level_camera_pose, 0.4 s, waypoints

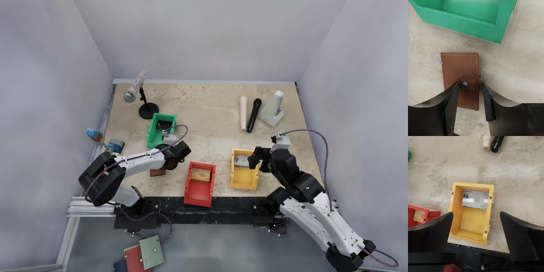R 246 793 332, -20 57 80, 97 24 7, 86. L -191 931 364, -34 79 51, 94 32 14, 37. Camera 962, 1 87 48, 100 -1 0
R561698333480557580597524507086 L452733341466579551594532514037

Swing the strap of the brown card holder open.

L455732342444567549580559510021
